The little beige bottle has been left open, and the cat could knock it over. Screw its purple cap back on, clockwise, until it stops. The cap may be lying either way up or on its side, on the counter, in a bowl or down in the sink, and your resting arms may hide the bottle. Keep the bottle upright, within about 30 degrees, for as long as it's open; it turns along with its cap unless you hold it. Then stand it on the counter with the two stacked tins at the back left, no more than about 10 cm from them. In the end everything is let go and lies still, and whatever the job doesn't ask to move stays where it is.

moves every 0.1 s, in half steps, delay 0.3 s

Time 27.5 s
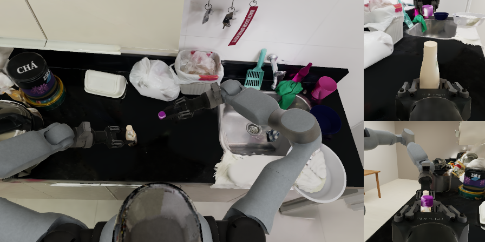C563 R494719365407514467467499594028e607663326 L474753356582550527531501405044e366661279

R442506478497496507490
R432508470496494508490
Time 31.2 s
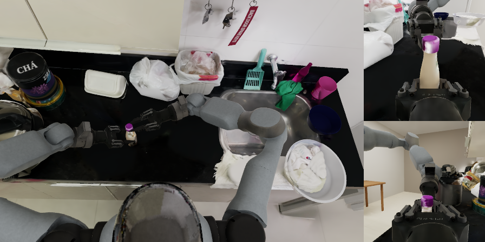C563 R468728355408502461461498592028e592677335 L474753356582550527531501405044e366661279

hold
R500502500500516500490 L500500500500492500490
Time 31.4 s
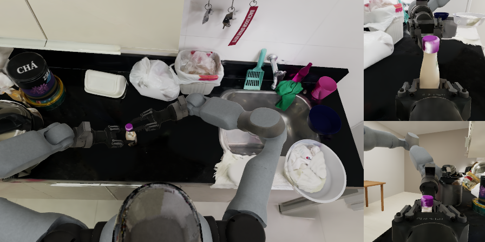C563 R467728355407502463463498593028e593677335 L473753357582550528532501405044e365661278

R500504503500534500490 L500502500500484500490
R505504494498538501490 L504500492499482498490
R506504491497538500490 L505500489499482498490
R504504492499540498490 L506502491499480498490
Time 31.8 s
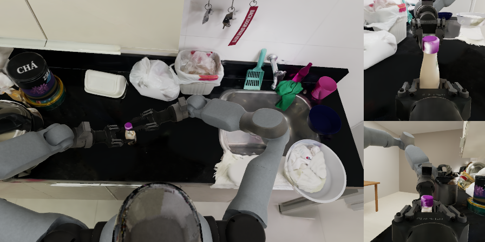C563 R467728356403502476476497597028e598675332 L473753358580550534539502408044e364662276

R504504492499540498490e555506463 L506502491497480500490
R506506491497538500490e549518465 L505504489497482500490
